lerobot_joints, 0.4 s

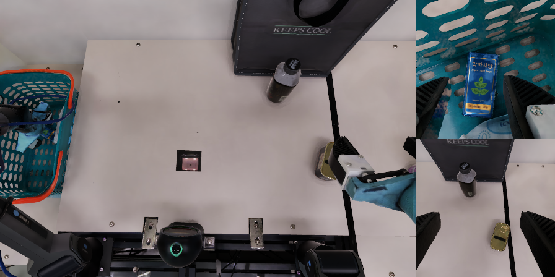R joints -1 42 -66 -1 70 0, 209 -287 465, 76 0 -65, 1 -100 2, 94. L joints 29 129 -71 32 24 -70, 357 549 37, 13 31 -94, 95 -32 3, 59. Camera 111 -27 840, 28 1 -96, 1 -100 -1
{"right_j1.pos": -1.0, "right_j2.pos": 42.4, "right_j3.pos": -66.2, "right_j4.pos": -0.5, "right_j5.pos": 69.6, "right_j6.pos": -0.3, "right_grip.pos": 100, "left_j1.pos": 29.3, "left_j2.pos": 129.3, "left_j3.pos": -71.3, "left_j4.pos": 31.7, "left_j5.pos": 23.6, "left_j6.pos": -70.4, "left_grip.pos": 62}

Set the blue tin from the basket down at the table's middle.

{"right_j1.pos": -1.0, "right_j2.pos": 42.4, "right_j3.pos": -66.2, "right_j4.pos": -0.5, "right_j5.pos": 69.6, "right_j6.pos": -0.3, "right_grip.pos": 100, "left_j1.pos": 29.1, "left_j2.pos": 131.4, "left_j3.pos": -71.6, "left_j4.pos": 34.6, "left_j5.pos": 22.0, "left_j6.pos": -73.7, "left_grip.pos": 51}
